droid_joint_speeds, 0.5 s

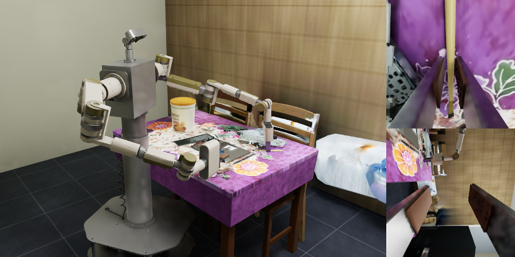R joints -19 36 -71 6 -58 -22, 599 -260 255, 29 96 -1, 0 1 100, 50. L joints 14 81 -23 -83 73 -32, 713 375 13, 8 3 -100, 27 -96 -1, 14. Camera 932 -1621 863, -32 89 -34, 94 34 0

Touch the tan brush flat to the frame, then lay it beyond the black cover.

[0.00, 0.00, 0.00, 0.00, 0.00, 0.00, 0.41, 0.00, 0.01, 0.03, 0.00, 0.01, 0.02, 1.00]
